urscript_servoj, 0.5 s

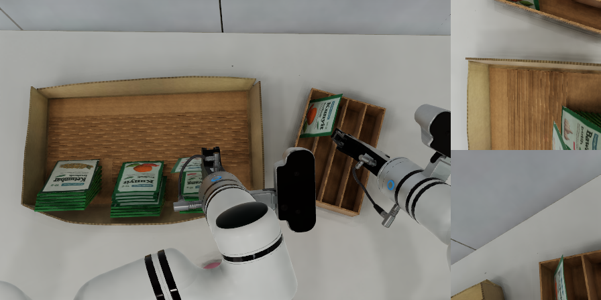R joints 27 111 -89 -78 -143 -60 214, 487 -168 117, 56 30 -77, -24 -83 -50, 22. L joints -82 -114 131 55 138 86 -166, 432 49 142, 38 20 -90, -92 -5 -40, 1. Camera 306 -3 863, 21 3 -98, 2 -100 -3
servoj([0.4743, 1.9402, -1.5606, -1.3554, -2.5016, -1.0496, 3.7315]) # right
rq_move(160) # right
servoj([-1.4272, -1.9915, 2.2866, 0.9644, 2.4144, 1.5013, -2.8923]) # left
rq_move(249) # left

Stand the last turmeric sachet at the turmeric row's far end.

servoj([0.5208, 1.9583, -1.5601, -1.2324, -2.4984, -0.9679, 3.6978]) # right
rq_move(158) # right
servoj([-1.4114, -2.0238, 2.3078, 0.9116, 2.4319, 1.4499, -2.8890]) # left
rq_move(255) # left
